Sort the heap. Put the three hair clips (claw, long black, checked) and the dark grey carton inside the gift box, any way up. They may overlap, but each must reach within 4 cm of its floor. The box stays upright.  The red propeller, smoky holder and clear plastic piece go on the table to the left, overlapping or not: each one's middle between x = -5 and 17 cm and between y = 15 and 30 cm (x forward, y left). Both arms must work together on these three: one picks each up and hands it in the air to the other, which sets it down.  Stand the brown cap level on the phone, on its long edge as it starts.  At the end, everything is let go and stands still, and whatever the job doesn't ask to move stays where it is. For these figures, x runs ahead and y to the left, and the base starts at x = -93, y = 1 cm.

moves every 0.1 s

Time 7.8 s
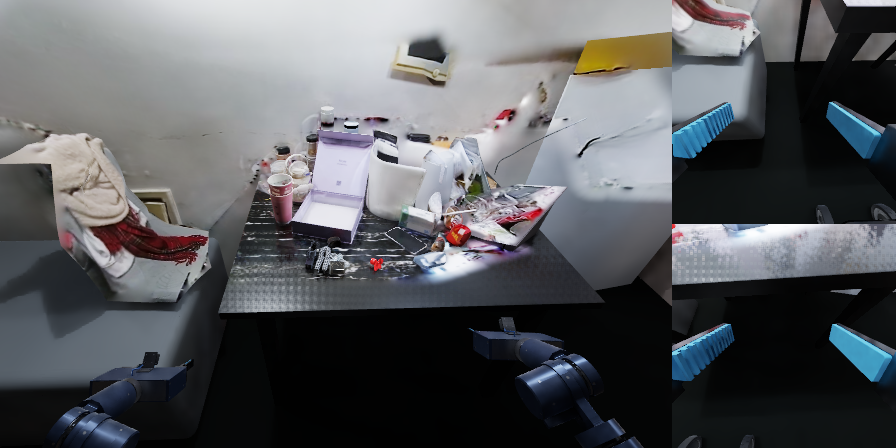C537 R602682376499568573600503498092e610639251 L400693362502567574600497499092e392643235 E500537

R495498501500500501500e500499502
R482492502499500504500e498498507
R466484502497500508500e497496513
R450476501496500511500e496494519
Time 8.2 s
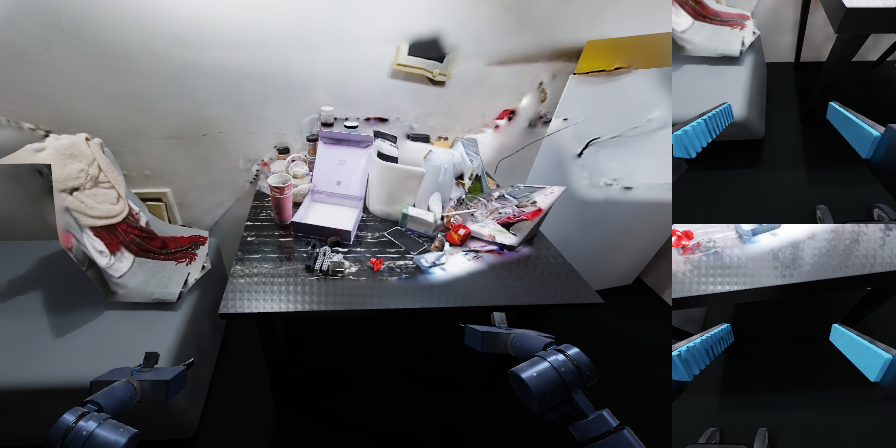C537 R592677376494570571599512497092e609638255 L400693362502567574600497499092e392643235 E500537

R437470497494499513500e495492524
R430467489492497513500e494490528
R426465479490497511500e493487530
R427467467488496509500e492485532
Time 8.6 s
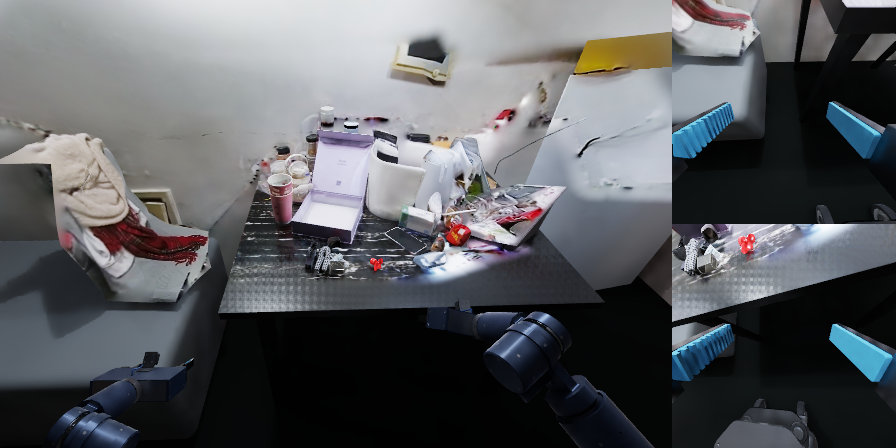C537 R561663369479577560596529496092e606633268 L400693362502567574600497499092e392643235 E500537

R433470457487495505500e491483531
R445475449487496500500e490481531
R459479446488496495500e490479530
R474484445489496492500e491479528
